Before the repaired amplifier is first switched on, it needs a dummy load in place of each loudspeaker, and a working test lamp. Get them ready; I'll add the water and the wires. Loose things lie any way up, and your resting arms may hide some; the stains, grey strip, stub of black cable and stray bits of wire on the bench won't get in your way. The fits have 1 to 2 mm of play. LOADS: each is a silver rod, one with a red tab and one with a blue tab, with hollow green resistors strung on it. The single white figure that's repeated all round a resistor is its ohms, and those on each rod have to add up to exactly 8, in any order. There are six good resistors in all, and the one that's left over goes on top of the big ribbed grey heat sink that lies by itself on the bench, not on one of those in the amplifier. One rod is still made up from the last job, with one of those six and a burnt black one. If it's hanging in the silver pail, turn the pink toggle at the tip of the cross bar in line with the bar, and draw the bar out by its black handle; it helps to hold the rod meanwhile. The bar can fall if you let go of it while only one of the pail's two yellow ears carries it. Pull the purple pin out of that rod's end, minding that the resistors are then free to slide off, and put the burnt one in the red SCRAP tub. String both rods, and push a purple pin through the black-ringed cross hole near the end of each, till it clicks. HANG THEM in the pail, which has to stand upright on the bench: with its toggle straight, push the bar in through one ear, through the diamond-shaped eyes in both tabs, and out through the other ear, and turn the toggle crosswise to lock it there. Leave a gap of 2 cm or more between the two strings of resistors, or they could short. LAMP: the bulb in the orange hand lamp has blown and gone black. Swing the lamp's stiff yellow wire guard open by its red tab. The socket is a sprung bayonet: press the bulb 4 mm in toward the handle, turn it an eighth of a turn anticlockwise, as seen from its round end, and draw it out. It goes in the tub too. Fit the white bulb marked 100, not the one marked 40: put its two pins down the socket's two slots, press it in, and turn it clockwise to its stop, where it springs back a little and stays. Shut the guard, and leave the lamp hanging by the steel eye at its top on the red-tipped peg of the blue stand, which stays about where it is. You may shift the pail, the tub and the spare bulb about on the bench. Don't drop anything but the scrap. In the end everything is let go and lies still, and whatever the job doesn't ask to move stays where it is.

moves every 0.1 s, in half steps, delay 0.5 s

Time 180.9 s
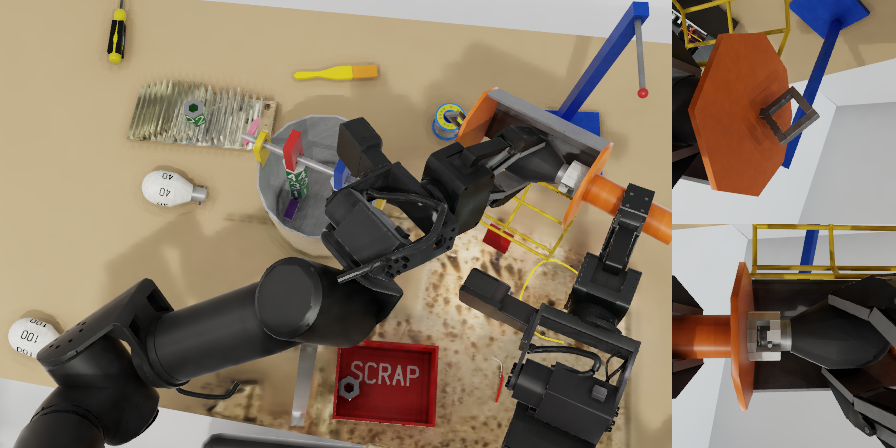C574 R583685313543503590484402511030e604706204 L557692327582532548508411545050e444707265

L493498507
L493498507
L495498507
L494498509
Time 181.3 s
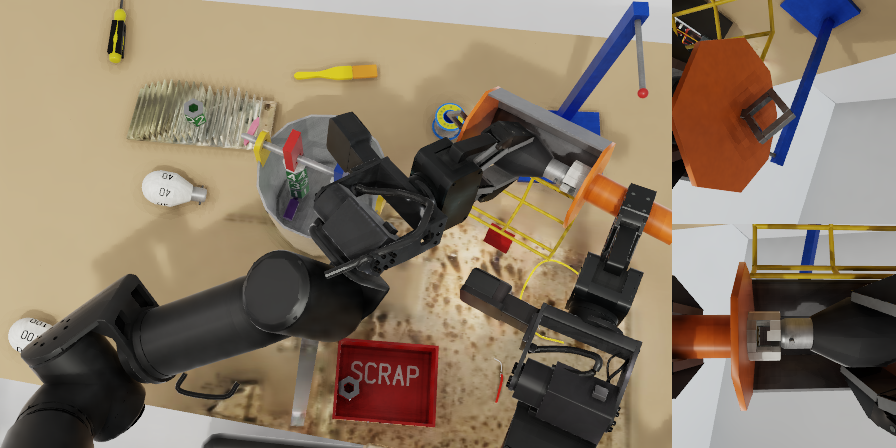C574 R583685313543503590484402511030e604706204 L555692328582531548508410543050e440707265

L494498509
L494498509
L494498509
L494498509
L495500507
L497502505
L498500502
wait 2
L472490483
L445478466
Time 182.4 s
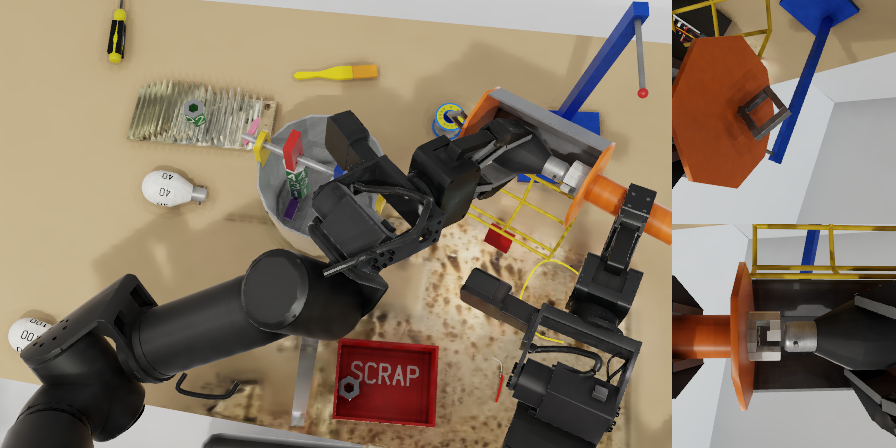C574 R583685313543503590484402511030e604706204 L554692329582531549508410544050e440707265

L429472457
L426468453
L438494461498502509490
L451516467494506520490
L473536456492514530490
L483546456492518534490
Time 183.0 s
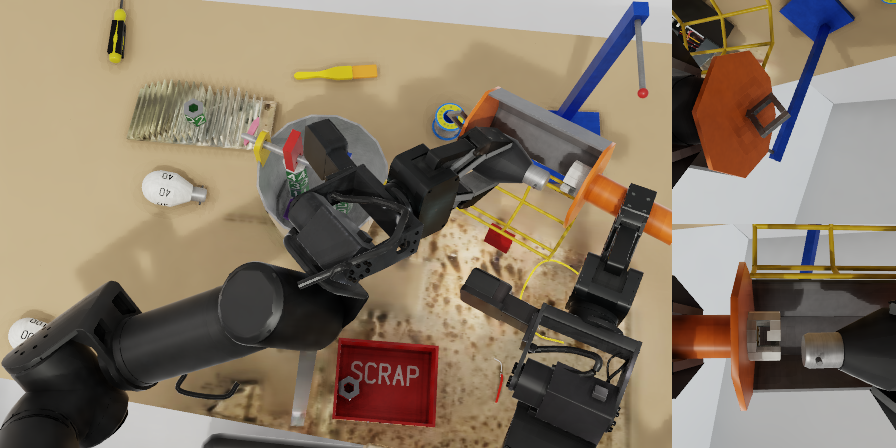C574 R583685313543503590484402511030e604706204 L547690324582531549508411544050e434707263

L484564448492524542490e489484516
L482578438489528549490e494482520
L482590436489530551490
L481596434492532552490
